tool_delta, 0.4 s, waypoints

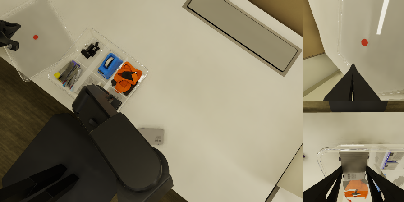R -160 786 89, 1 100 3, -80 -1 60, 55. L -516 780 387, 42 71 56, -44 70 -57, 0. Camera 832, 0 99 12, 100 0 0

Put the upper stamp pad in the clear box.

R500499504502500500489 L500500500
